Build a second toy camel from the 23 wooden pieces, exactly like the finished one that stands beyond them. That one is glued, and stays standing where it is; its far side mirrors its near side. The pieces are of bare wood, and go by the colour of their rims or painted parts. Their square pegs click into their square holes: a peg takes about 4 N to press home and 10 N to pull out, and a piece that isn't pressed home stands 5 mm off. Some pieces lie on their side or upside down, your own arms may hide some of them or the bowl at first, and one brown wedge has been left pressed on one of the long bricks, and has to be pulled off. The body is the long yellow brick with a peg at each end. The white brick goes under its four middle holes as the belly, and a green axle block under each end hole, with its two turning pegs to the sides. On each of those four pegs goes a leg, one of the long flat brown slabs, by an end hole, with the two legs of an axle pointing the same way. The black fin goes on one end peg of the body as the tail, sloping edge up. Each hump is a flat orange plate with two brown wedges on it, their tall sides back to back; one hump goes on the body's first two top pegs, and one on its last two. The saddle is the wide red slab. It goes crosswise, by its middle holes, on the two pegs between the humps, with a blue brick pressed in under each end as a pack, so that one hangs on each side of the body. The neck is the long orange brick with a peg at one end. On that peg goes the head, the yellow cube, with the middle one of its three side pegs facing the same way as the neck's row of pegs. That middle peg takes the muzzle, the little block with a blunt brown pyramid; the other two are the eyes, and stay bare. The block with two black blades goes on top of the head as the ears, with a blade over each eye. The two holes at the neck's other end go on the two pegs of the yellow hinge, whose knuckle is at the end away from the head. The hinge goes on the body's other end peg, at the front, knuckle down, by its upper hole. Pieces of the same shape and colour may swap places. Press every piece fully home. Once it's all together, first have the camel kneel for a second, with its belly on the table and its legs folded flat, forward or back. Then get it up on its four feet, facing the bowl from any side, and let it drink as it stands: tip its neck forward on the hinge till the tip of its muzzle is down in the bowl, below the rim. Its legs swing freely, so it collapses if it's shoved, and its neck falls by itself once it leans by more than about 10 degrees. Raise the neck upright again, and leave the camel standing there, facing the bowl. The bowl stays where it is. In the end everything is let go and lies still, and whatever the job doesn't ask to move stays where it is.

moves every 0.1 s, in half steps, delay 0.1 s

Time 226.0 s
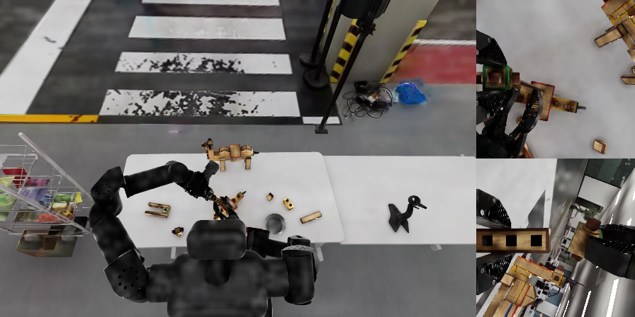C558 R479822383450500586579460546031e567768299 L468796377517596520579499439031e392707332

R496498496 L464510504500562500490
L472512498500564500490
L476514496500566500490e481494487
L480518493498566500490e481490487
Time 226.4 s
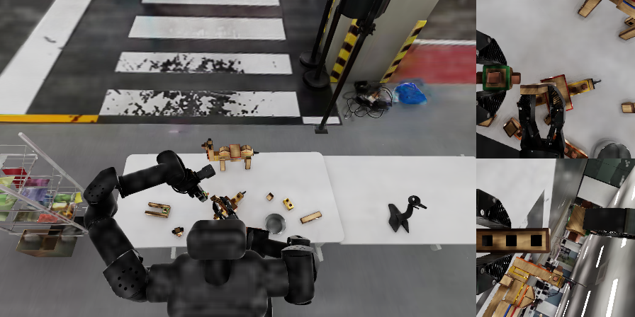C558 R478821383450500586579460546031e566768299 L461799379524596511543500410031e389704330

L483520491498566500490
L483520491498566502490
L484522495498566502490
L488522501500564500490
